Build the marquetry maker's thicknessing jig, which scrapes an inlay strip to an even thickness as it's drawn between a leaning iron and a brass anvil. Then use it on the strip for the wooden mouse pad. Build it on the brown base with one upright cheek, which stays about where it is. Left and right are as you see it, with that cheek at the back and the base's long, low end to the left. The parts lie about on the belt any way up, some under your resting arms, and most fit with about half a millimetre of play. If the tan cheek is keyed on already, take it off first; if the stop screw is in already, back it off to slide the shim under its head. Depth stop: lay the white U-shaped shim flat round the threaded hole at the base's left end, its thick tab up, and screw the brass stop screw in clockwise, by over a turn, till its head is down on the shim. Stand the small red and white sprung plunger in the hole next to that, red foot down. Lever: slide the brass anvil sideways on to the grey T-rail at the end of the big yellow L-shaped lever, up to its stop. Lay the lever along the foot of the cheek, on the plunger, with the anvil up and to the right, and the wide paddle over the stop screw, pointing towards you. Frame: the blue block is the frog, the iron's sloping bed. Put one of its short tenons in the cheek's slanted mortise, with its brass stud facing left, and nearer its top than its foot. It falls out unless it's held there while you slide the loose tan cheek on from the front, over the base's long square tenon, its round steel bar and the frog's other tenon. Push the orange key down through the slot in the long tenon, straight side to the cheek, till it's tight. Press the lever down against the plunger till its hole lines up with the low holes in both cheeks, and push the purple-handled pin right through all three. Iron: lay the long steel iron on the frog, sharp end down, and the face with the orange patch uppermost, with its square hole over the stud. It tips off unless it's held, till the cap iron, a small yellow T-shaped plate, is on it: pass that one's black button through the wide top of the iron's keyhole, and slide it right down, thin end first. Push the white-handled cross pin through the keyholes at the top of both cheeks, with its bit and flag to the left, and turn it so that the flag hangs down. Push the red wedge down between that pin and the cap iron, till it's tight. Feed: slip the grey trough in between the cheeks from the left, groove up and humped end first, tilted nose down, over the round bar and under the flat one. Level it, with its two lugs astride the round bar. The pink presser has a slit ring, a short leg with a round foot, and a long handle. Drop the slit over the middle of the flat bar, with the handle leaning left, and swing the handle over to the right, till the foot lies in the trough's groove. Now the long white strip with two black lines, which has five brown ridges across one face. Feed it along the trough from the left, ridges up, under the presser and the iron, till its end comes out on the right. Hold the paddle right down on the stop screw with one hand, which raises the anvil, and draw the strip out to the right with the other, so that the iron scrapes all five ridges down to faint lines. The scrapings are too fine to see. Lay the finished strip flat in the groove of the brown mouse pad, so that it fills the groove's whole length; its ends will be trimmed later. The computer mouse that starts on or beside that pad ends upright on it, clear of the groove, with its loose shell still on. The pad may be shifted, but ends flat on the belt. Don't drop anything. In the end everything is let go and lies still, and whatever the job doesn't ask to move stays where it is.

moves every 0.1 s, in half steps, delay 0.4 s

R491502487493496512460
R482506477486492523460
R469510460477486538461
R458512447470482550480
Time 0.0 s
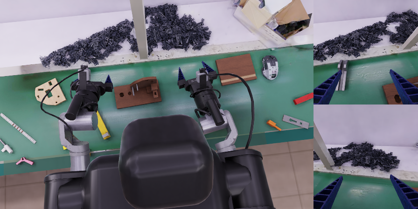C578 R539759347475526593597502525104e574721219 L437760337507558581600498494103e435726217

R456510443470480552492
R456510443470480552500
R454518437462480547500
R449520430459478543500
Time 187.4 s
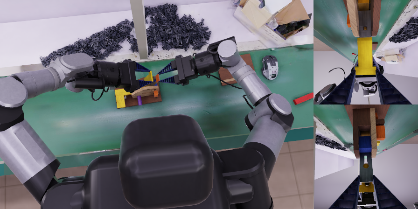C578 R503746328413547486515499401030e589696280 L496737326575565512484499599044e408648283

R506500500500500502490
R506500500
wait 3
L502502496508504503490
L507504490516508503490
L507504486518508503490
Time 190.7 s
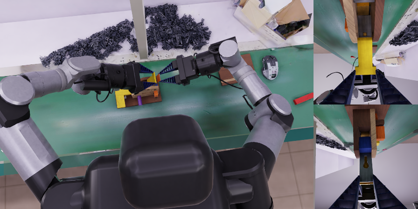C578 R504746328412546486515499401030e589697280 L499743327573566514483498599044e410652285

L500516500
L500510500
hold
hold
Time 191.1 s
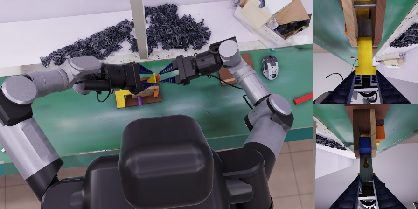C578 R504746328412546486515499401030e589697280 L499746327573567513483499599044e411653285

hold
hold
hold
hold
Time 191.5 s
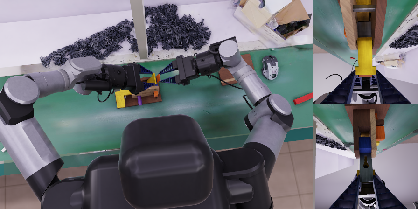C578 R504746328412546486515499401030e589697280 L499747327573567513483499599044e412655286

L502500500
L504502500
L504502500
L504502500
hold
L502502500
Le508494505
L500502500e508494505
L498502498
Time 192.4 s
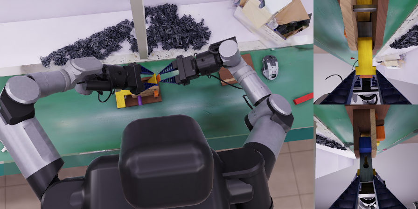C578 R504746328412546486515499401030e589697280 L499748327573567513483499599044e412655286

L498504498
L502502500
L504502500
L506504500
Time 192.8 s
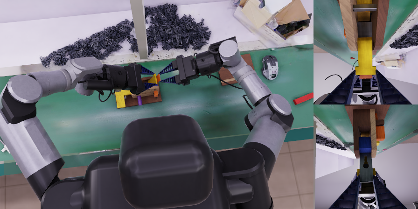C578 R504746328412546486515499401030e589697280 L500748327573567513483499599044e413655286

L506504500
L506504500
L504504500
hold
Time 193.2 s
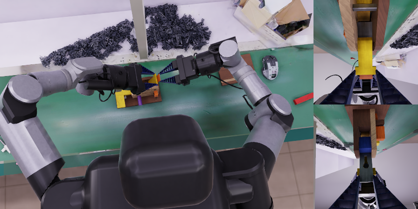C578 R504746328412546486515499401030e589697280 L500748327573567513483499599044e413655287

hold
hold
hold
hold
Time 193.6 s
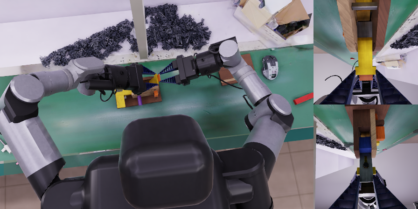C578 R504746328412546486515499401030e589696280 L501749327573567513483499599044e414656287

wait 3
L502504498
L500508498500500502490
L498506498
L498504498
L500504498
L502506498
L500504498
L500502496
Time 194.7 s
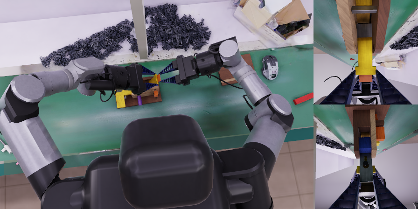C578 R504746328412546486515499401030e589696280 L501750328573567514483499598044e414656287

L500502496
L498504498
L498504498
L500504500
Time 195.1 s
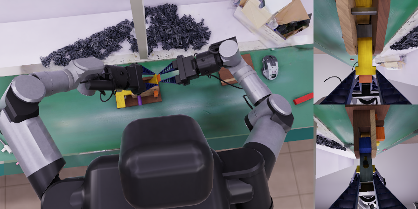C578 R504746328412546486515499401030e589696280 L501750328573567513483499598044e414657287

L500504498
L500506496
L498508496
L494512498
L496510498
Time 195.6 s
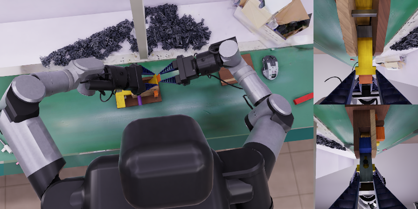C578 R504746328412546486515499401030e589696280 L500751327573567513483499599044e414657287

L496510498
L494510498
L494512498
L496510498
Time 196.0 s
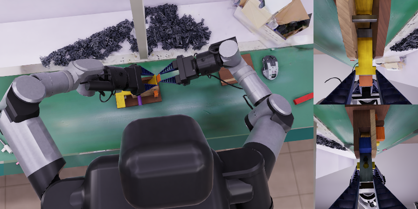C578 R504746328412546486515499401030e589696280 L500752327573567513483499599044e414658287

L498506498
L498506498
L498506498
L498504498
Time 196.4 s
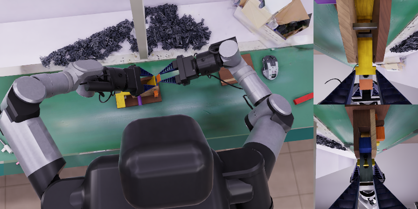C578 R504746328412546486515499401030e589696280 L499754327573567513483499599044e413660287

L498504498
L498504498
L498504498
L498504498
R498500500500500500514 L498504498500500502514
R498500500500500500511 L498504498500500502509
R500500500500500500509 L498504498500500502507
R504504502
R504504504
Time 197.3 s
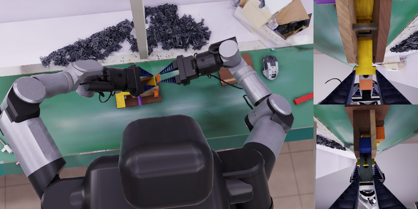C578 R504746328412546486515499401030e589697280 L499754327573567513483499599044e413660287

R504504504
R504504504
R506506502
R506506502
R504504502
R504504502
R504504502
R504504502
R504504502
R504504502
R504504502
R504502502
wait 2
R518492501 L486488497
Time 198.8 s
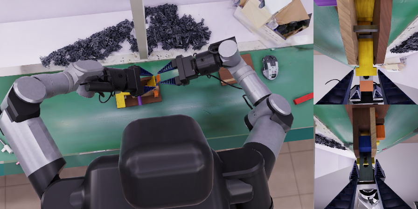C578 R504746328412546486515499401040e589697280 L498755327572568513483499599053e413660287

R536484505 L470474496
R548480507502502498500 L460468493
R552482506502502496500 L461470491
R577498495506498476500 L436486475500504502477
R601516489509498459500 L410500463502506504477
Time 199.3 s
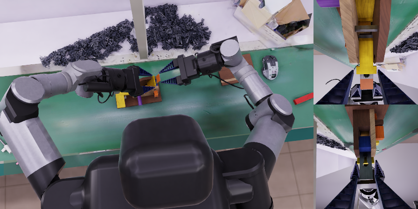C578 R506745328412546486515499401040e590695280 L496753326572568513483499599053e412658286

R609526484514496451500 L399514457502504506488
R606530478514494449500 L401518453500504506500
R606528478512496449500 L403520453500504506500
R606528478512496451500 L403520455502506506500
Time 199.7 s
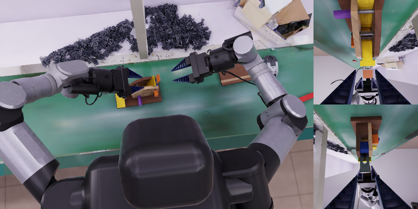C578 R521743329419557488515500401040e598689278 L484749323572569512485498599037e403654280

R606530478511496455500e532458470 L403520455501508508500
R606530478511496459500e528466468 L399520459503506512500
R606528478511496461500 L399520461503508514500
R608526480509498461500 L401520459503510512500
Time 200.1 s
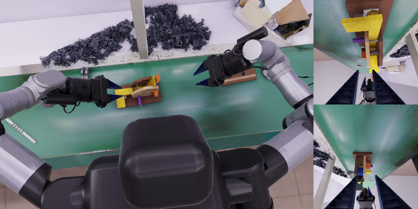C578 R544749326446584494518504402040e609676273 L463752314569572510490496599030e392653269

R608528478509498459500 L397520458505510514500
R606528480509496459500 L395520458505510516500
R604530475509496461500 L399518459503510514500
R606530478509498461500 L397520458503510514500e481508457
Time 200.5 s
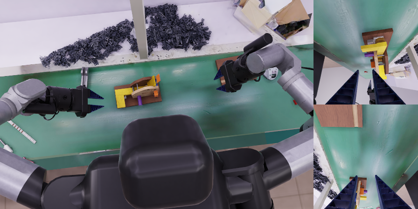C578 R568755322476597501521506402040e615667267 L443756304563577507498493600030e385652260

R608530476509498461500 L397522458505512516500e481508457
R606528476509498461500 L399520461507512519500
R606528474507498460500 L397518458507514521500
R606530476507496460500 L397518456505516520500
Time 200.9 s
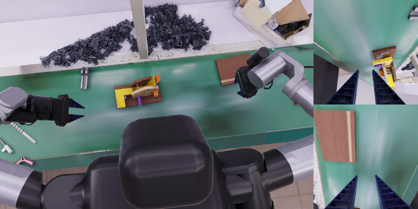C578 R591761319506599509525507403040e618661262 L422760295555584505508490599030e381651252

R606530474509498459500 L395520454505516520500
R604532471509498457500e501546480 L395520454507514521500e490506467
R606532472507498454500e497560480 L393520454506514523500e490506465
R606532474509500453500 L397518456506516523500
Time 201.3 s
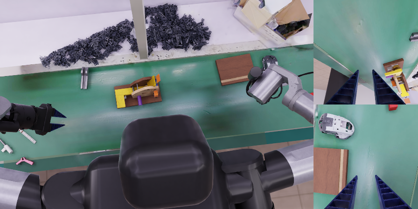C578 R614766316536592517528507404040e619661259 L401764287543590503521487597030e379651245

R608530474510498451500 L397518456506518525500
R608532470510498449500 L395518454506518527500
R588524474509500459500 L395518454508520529500
R564520479504502470500 L395518452508524531500
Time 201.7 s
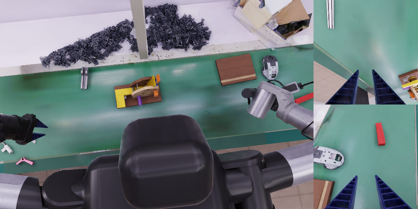C578 R637771313564573526532505406040e619671256 L380768277529596503535486593030e377651239

R545510489503500480500 L395518450508524533500
R529508490503500488500 L395518450508524533500
R517504493501500492500 L419512460506518525500
R508506495 L438508469505512518500
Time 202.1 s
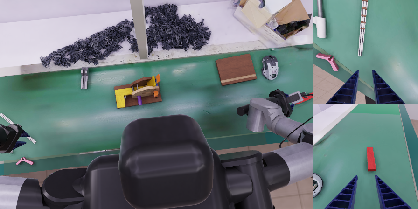C578 R657776309583546531535502406040e615685254 L358772269510599507552489585030e377651236

R504504498 L457506481503508512500
R500502498 L471504484501504508500
L484504493
L490502495500502504500
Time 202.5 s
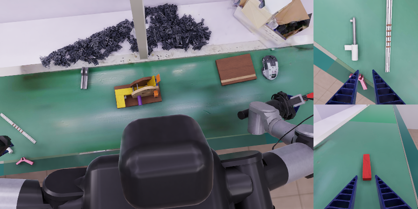C578 R662777308586539532535500406040e613690253 L340775261492599512567496574030e376651233

L496500500
hold
hold
hold
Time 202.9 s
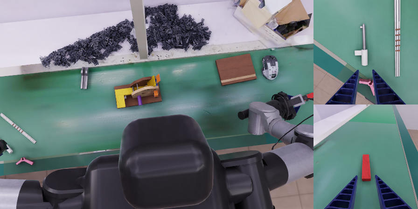C578 R663777307587538532535500406040e612690253 L335776258487598514569499572030e376652232

hold
R510518505 L498520500
R520532507 L496536500500498498500
R520526507 L496534498
R518518507 L492526497
R515518509 L496524500
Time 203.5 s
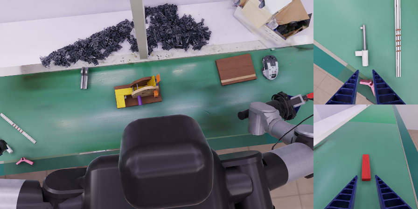C578 R663778307586539532535500406040e612691253 L335777259486598514570500572030e376653232

R514516507 L496522500
R512512505 L496516500
R510510505 L498514498
R510508505 L498514498
